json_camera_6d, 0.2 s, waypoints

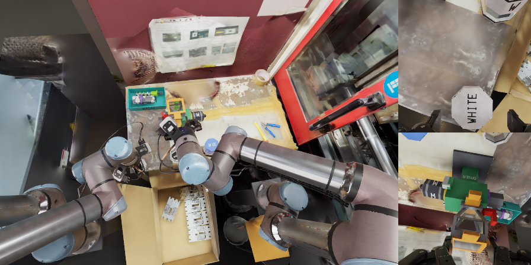R -77 -45 753, -22 -48 85, -95 29 -8, 51. L -297 152 906, -10 33 94, 50 83 -24, 88. Camera 982, 10 -34 -94
{"right": {"position": [-0.077, -0.045, 0.753], "rotation": [0.206, 0.826, 0.524, -0.954, 0.289, -0.081], "gripper": 0.051}, "left": {"position": [-0.297, 0.152, 0.906], "rotation": [0.860, -0.445, 0.250, 0.501, 0.831, -0.244], "gripper": 0.088}}

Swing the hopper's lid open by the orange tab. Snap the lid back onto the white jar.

{"right": {"position": [-0.082, -0.040, 0.756], "rotation": [0.039, 0.806, 0.591, -0.979, 0.150, -0.139], "gripper": 0.050}, "left": {"position": [-0.297, 0.153, 0.906], "rotation": [0.860, -0.444, 0.251, 0.500, 0.831, -0.244], "gripper": 0.088}}
